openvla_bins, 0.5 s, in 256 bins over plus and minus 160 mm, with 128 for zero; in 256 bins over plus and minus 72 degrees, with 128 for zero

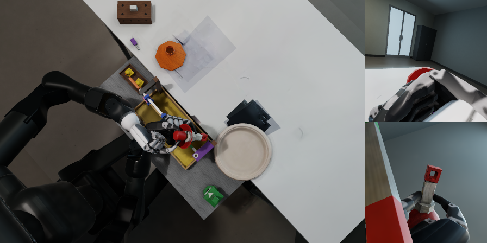R 33 46 845, 71 32 -62, 41 -91 0, 17, tips -10 89 177, -15 128 188, -23 87 125, -40 84 125, -57 84 116. L -11 41 804, 99 -13 -7, 10 95 -29, 27, tips 21 95 169, 22 148 174, 26 104 118, 46 107 114, 62 108 107. Camera 1102, 0 -10 -100

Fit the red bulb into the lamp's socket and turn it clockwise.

128 128 128 128 128 128 0 128 128 128 128 128 128 128 128 128 128 128 128 128 128 128 128 128 127 150 131 148 0 128 128 128 128 128 128 128 128 128 128 128 128 128 128 128
